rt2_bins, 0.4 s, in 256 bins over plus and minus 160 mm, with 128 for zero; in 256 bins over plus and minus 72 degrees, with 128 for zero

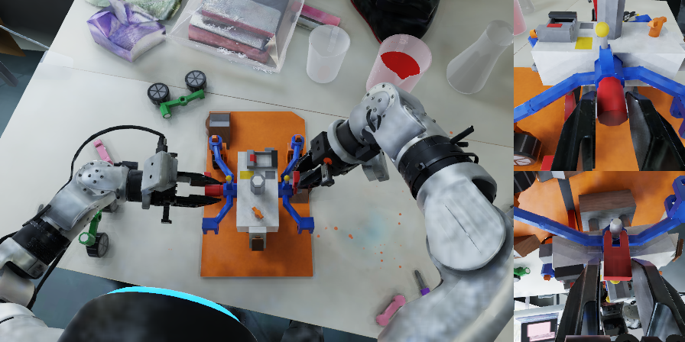R 298 -77 142, -23 48 -84, -97 -17 17, 19. L 270 55 101, 16 -95 -25, -99 -16 -2, 19. Camera 83 -44 682, 37 6 -93, 16 -99 0

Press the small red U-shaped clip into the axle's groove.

0 128 128 126 128 128 128 237 128 128 128 128 128 128 240
